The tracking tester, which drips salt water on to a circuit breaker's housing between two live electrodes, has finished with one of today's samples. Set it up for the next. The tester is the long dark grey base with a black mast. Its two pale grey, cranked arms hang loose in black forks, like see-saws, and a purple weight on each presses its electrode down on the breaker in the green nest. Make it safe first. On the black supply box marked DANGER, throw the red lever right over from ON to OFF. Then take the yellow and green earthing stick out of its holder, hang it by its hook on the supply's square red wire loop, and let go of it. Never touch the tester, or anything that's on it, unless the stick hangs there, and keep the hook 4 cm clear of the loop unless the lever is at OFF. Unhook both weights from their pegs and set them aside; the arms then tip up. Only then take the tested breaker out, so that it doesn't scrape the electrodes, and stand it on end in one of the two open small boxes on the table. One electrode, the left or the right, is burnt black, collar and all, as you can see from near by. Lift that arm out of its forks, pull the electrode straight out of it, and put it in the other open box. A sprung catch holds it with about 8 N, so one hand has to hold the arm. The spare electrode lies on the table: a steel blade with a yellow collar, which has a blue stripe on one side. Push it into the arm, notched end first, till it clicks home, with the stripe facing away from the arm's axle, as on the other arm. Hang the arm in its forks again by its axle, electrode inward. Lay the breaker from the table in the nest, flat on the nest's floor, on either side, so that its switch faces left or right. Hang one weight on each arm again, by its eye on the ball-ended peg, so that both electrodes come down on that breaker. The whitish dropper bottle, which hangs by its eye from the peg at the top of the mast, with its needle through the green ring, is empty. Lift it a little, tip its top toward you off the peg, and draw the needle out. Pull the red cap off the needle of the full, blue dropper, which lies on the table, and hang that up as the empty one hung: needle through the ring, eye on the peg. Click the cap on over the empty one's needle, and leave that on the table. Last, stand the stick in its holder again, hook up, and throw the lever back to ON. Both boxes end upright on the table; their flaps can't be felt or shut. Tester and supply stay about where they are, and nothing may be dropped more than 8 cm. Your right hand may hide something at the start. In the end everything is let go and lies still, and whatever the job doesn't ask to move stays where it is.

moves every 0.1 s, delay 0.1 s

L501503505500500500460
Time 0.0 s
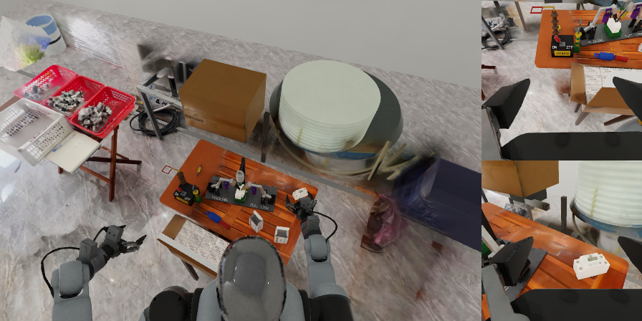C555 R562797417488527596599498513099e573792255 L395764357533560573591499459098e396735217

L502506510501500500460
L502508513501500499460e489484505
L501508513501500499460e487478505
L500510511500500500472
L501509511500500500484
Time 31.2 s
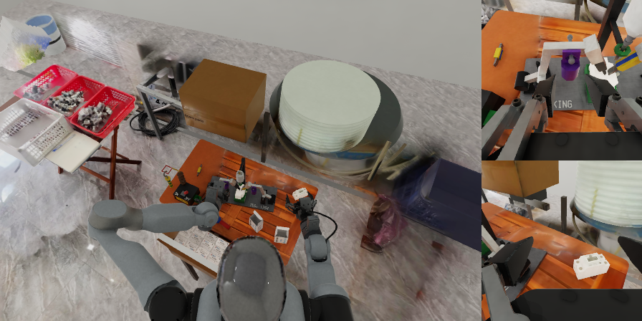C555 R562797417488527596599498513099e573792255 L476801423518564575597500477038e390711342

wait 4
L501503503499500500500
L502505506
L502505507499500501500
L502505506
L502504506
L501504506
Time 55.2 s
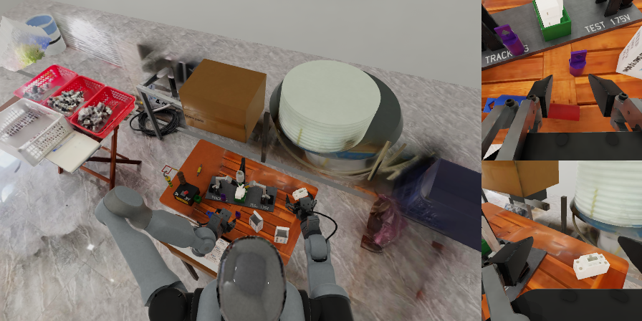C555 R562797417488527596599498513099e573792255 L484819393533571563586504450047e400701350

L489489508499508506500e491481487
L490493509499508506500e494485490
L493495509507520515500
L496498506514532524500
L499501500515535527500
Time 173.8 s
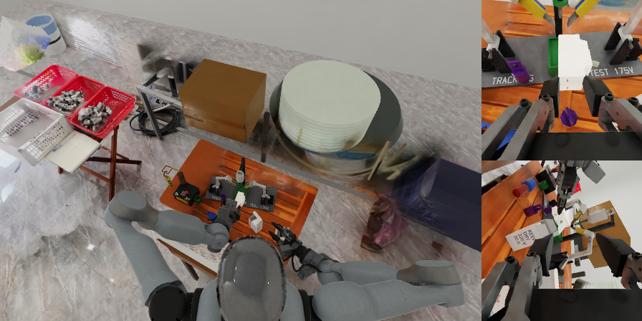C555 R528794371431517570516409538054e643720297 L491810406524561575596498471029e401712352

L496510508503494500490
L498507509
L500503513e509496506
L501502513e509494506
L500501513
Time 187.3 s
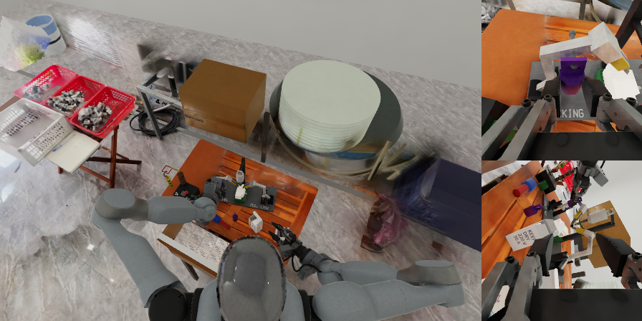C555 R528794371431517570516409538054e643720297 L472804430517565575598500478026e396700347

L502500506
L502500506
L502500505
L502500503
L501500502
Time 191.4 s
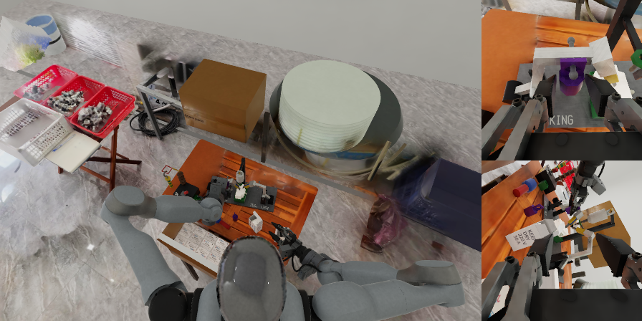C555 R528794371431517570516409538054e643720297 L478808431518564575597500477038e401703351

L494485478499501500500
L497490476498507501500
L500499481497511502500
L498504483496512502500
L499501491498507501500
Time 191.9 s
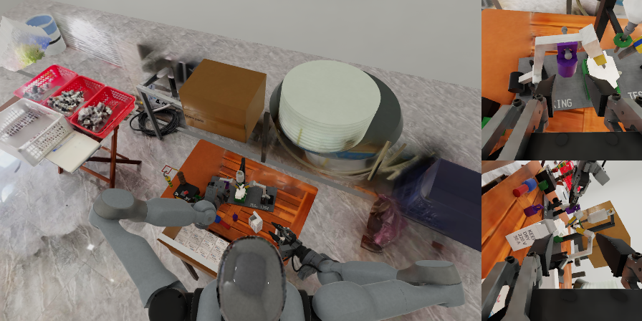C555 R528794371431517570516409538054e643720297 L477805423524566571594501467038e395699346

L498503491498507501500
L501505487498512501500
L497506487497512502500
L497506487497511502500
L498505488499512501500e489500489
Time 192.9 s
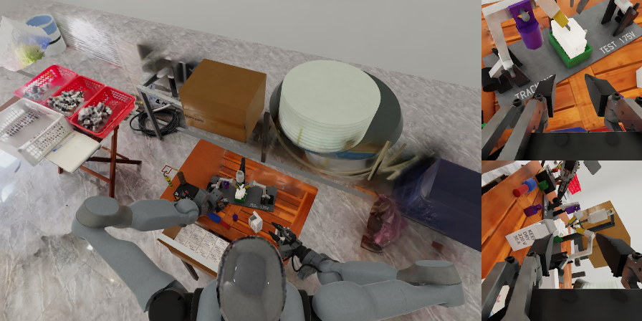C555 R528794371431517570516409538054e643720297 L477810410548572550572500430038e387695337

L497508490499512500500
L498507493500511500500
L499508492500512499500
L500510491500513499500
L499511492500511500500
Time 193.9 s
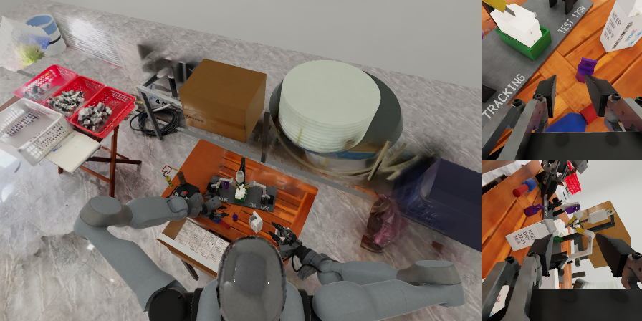C555 R528794371431517570516409538054e643720297 L479818400567570525537499407038e388699339

L503506497501507499500
L503506498501506499500
L502505497500506499500
L503504498500506499500
L502504499501505499500
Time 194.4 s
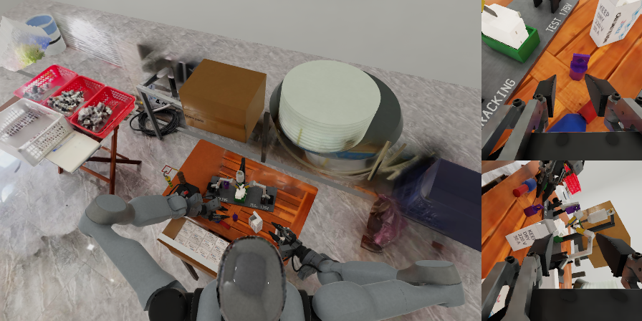C555 R528794371431517570516409538054e643720297 L481820398571568517525498403038e390701341

L502503499501503499500
L502503498500503499500
L503503498500504499500
L503504498501505499500
L503504498501505499500
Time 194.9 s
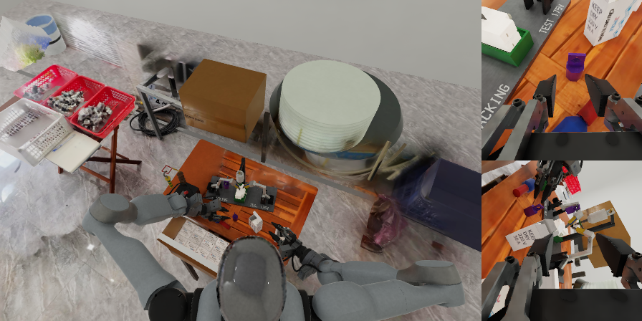C555 R528794371431517570516409538054e643720297 L482821398573567513519499402038e391702343

L503504498500504499500
L504503499500504499500
L504504499501505499500
L503504499501505499500
L501503499500503499500
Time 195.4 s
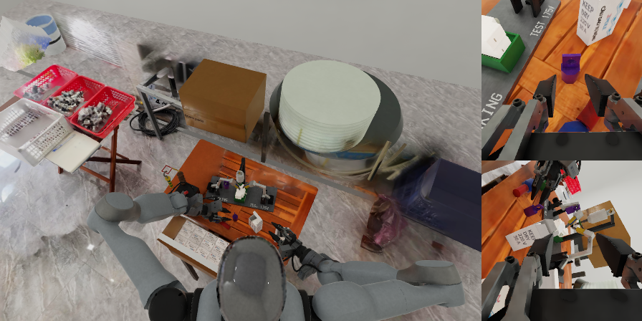C555 R528794371431517570516409538054e643720297 L483823396576565507510500400038e393705345

hold
hold
hold
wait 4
L503502500
L506505501
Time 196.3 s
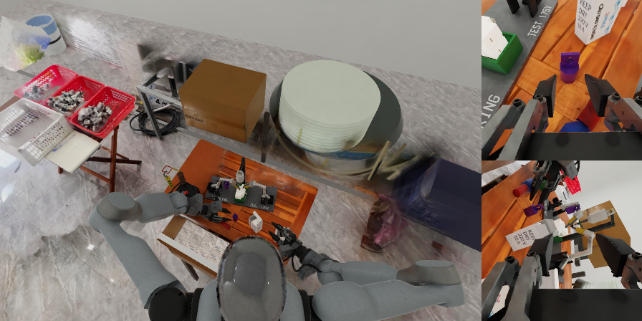C555 R528794371431517570516409538054e643720297 L484824396576564506508500400038e394706346

L506506501500499500500
L505505502
L504504501501498501500
L504504501
L504503499
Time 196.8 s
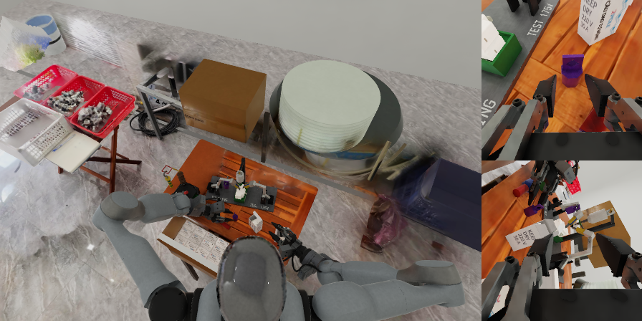C555 R528794371431517570516409538054e643720297 L486826397576565508510500400038e396707347

L503503500
L503504501
L502504502
L503504501
L503503502
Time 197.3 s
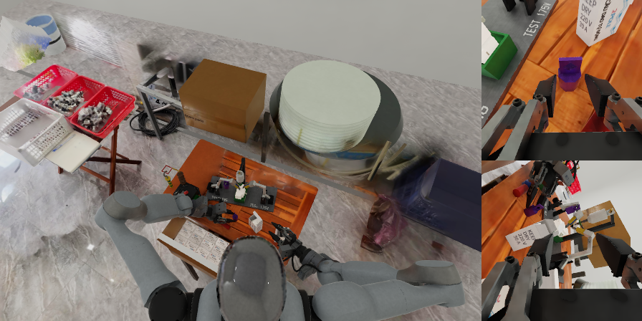C555 R528794371431517570516409538054e643720297 L488828396576565507509500400038e397708348

L503503502
L503504502
L502503501
L502503501
L502503502
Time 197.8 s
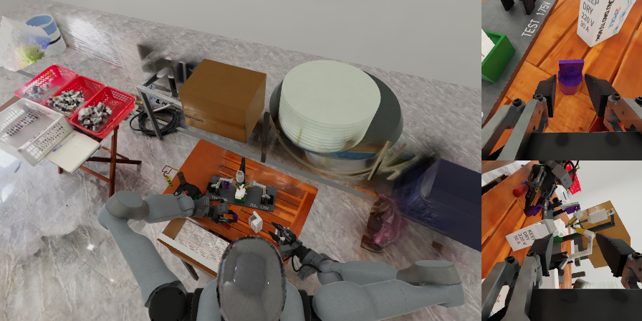C555 R528794371431517570516409538054e643720297 L490829397576565507509500400038e398709350

L501502501
hold
L499500501500499500462
L499500501500499500462
L500500501500499500473
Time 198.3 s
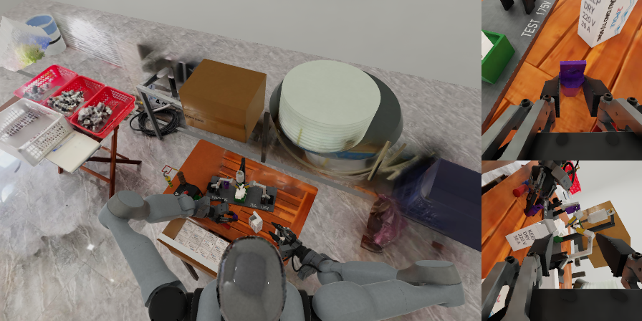C555 R528794371431517570516409538054e643720297 L491830397576565507510500400027e399710350

L500500501500499500475
L499500500500500500475
L499500500500500500475
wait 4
L504487503500494501490
L508473506499489501490
L515471507499486499490
L518479507500484499490
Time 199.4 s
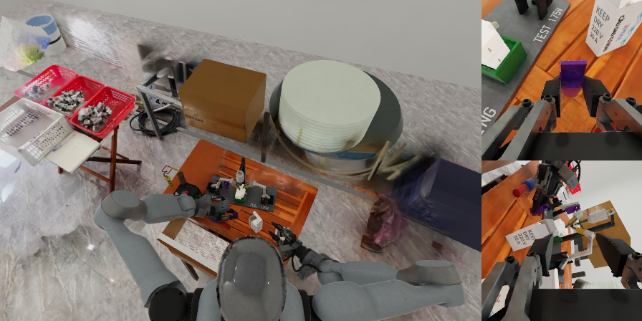C555 R528794371431517570516409538054e643720297 L492824400574566516522500402026e396706348

L517486503499483500490
L518485504499483499490
L518484505499483499490e496503497
L516486505499483499490e498506499
L517487503499483498490
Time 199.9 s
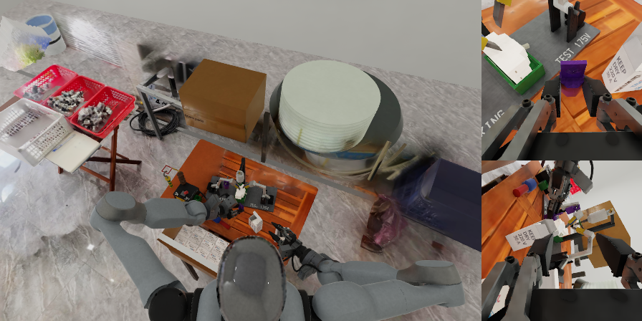C555 R528794371431517570516409538054e643720297 L498817405564566539553499415026e395705347

L517489502499483499490
L518489502499483499490
L518489503499484499490
L517490503500485500490
L516490504500486500490
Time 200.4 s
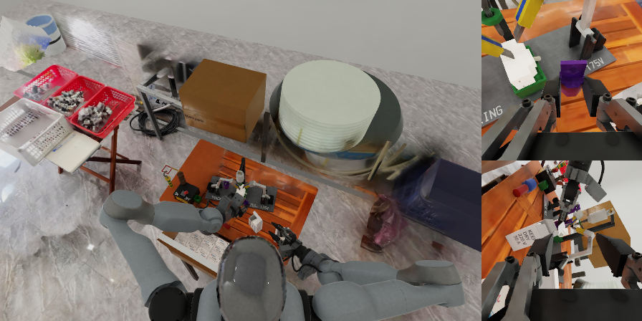C555 R528794371431517570516409538054e643720297 L504812408548566557578497437026e399708350

L513493502500490500490
L511493503501490500490
L510494504501489500490
L514493502500490500490
L508495502500494500490
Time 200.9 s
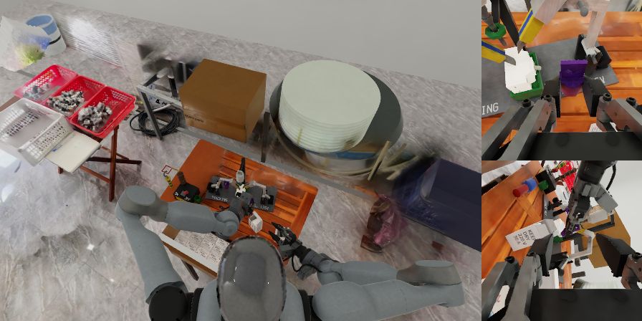C555 R528794371431517570516409538054e643720297 L509809411534566567590498456026e409712357

L507495504501494500490
L504496505501492501490
L510495503501493500490
L507495505502493500490
L506496504501494500490e519497508
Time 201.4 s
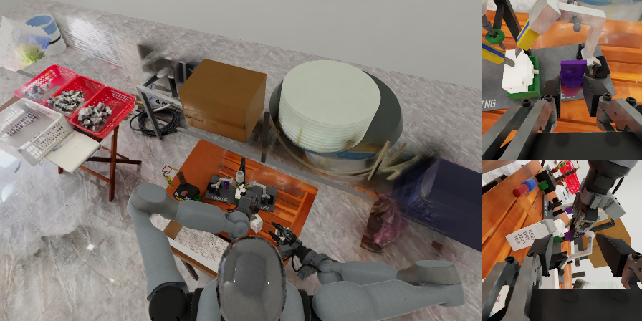C555 R528794371431517570516409538054e643720297 L512807412525566571595499468026e416714360

L505497502501497500490e514494506
L503496505
L500498506501498501490
L501497506
L503495505
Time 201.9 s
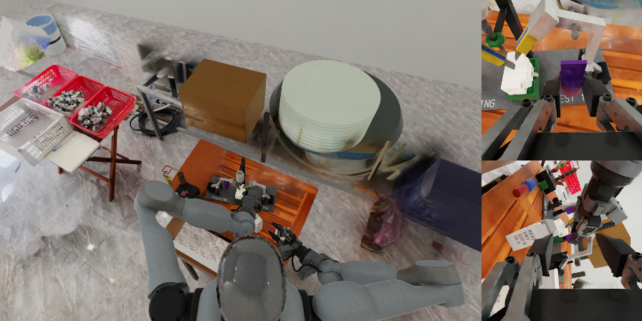C555 R528794371431517570516409538054e643720297 L514806413521565573596499473026e422714363

L503496505500498500490
L504496505
L504496505501499500490
L502497505
L503496505501498501490e508496503
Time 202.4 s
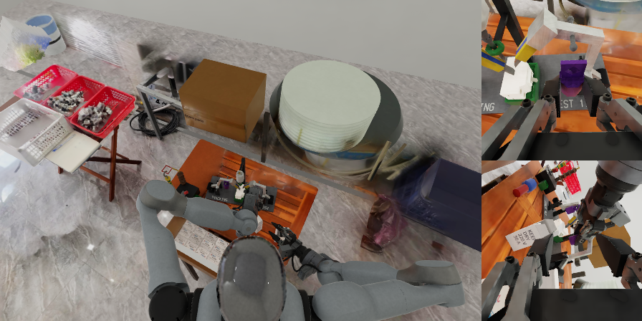C555 R528794371431517570516409538054e643720297 L515805416520565573597499475026e423713363

L503496505e508496503
L503496505501499500490
L500497504
L501497502
L501498501
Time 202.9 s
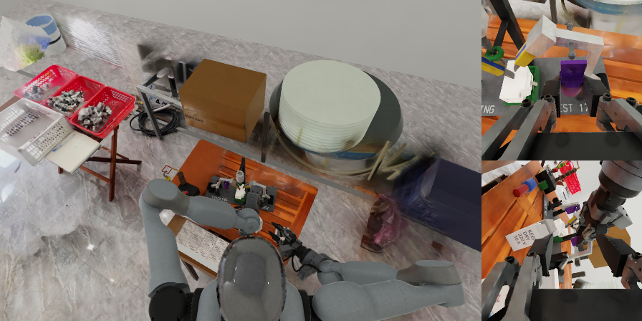C555 R528794371431517570516409538054e643720297 L516805417518565574597500477026e425713364

L501498501
L501498501
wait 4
L500500502
L500499504
L500499504
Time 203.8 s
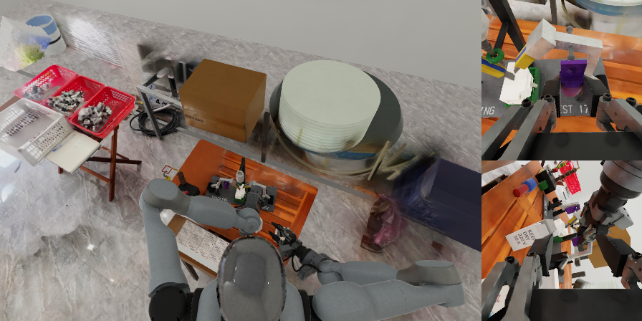C555 R528794371431517570516409538054e643720297 L516804418517564574597500477026e426713364

L501500504
L501501504
L502500504
L502500504
L502501504
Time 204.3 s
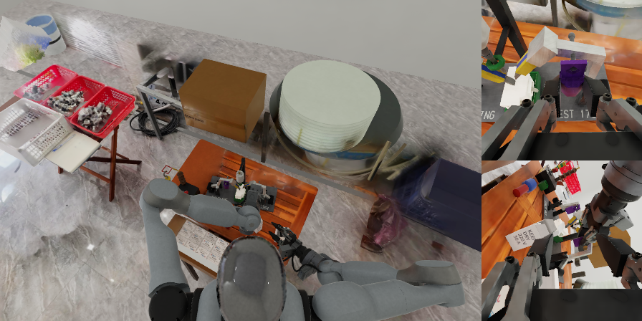C555 R528794371431517570516409538054e643720297 L516804420517564575597500477026e426713364

L501501505
L502501505
L502501504
L502501503
L501501501
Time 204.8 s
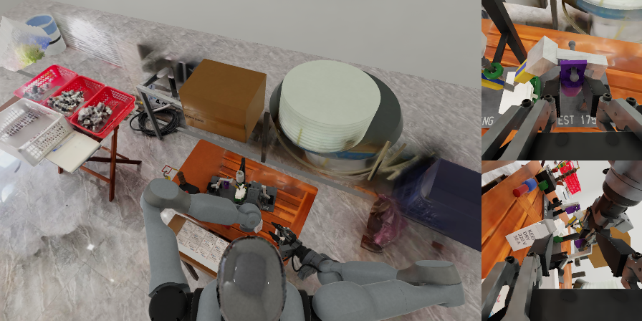C555 R528794371431517570516409538054e643720297 L516804423517564575597500478026e426713364

hold
L501501499
L501501499
L501501499
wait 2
L499503500
L498505500
L496505500
L494503501
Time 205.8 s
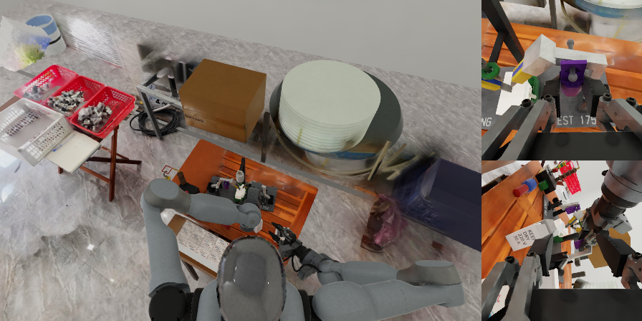C555 R528794371431517570516409538054e643720297 L517805423518564574597500477026e426713364

L494503502
L494503501
L495503501
L494503501
L494503501
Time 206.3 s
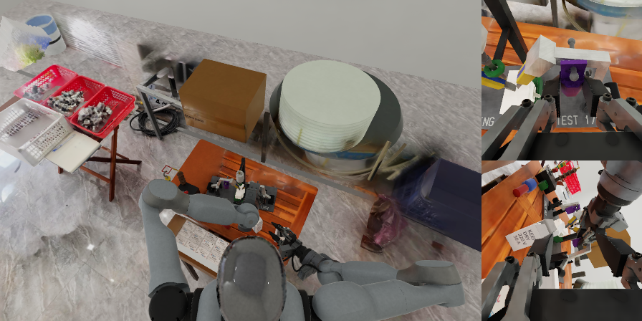C555 R528794371431517570516409538054e643720297 L515806423518564574597500477026e425713364

L494503501
L494504500
L495504500
L494504500
L496502500
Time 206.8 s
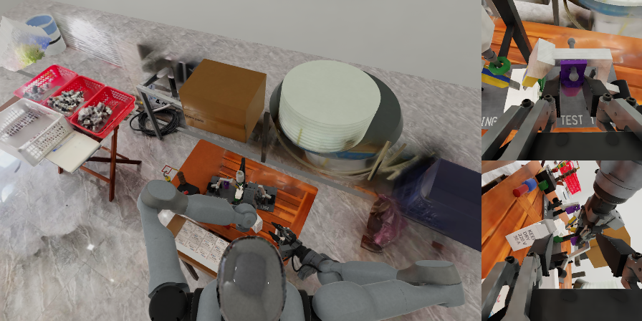C555 R528794371431517570516409538054e643720297 L513807424518564574597500477026e424714363

L498501500
hold
hold
L499501500500499500514
L499501500500499500514
L499500500500500500511
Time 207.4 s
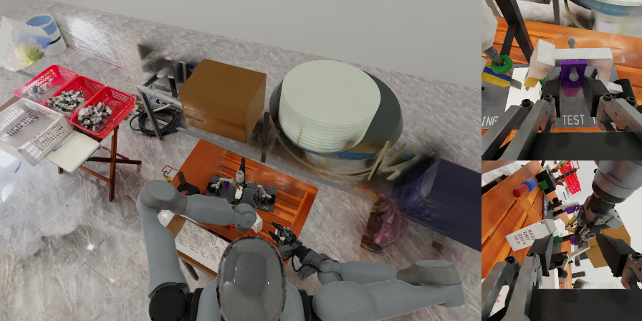C555 R528794371431517570516409538054e643720297 L512807424518564574597500477026e423714363

hold
hold
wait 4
L497492489
L494483478
L494484479499504501512
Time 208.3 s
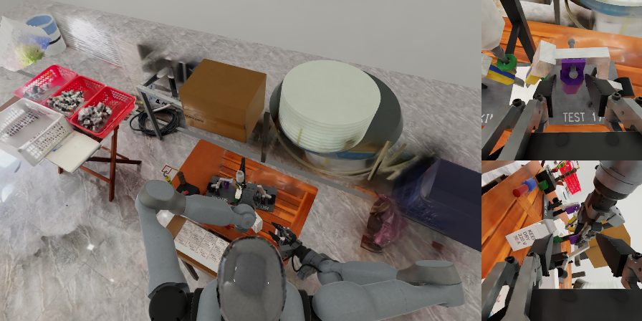C555 R528794371431517570516409538054e643720297 L511805422517564575597500478038e422712363

L495490484498507501512
L492493489498507501509
L493494488498508501500
L494495490498506501500
L489491489498510502500
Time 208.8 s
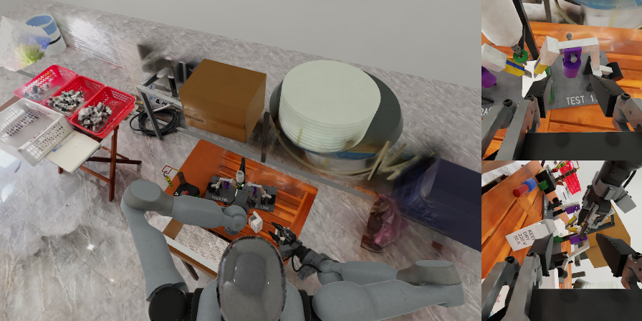C555 R528794371431517570516409538054e643720297 L508800415524567570594501466049e412705358

L485486487498515502500
L476479493500515504500
L477477497501515506500
L486485500509524517500
L495495501517533528500
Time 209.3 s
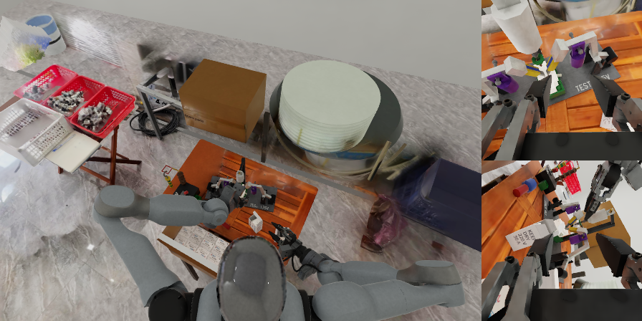C555 R528794371431517570516409538054e643720297 L500793411536570562583506445049e398695348

L500502497518535532500
L499501499518534532500e522471505
L498501500519535532500e526470504
L498502499519534532500
L498501499519534533500
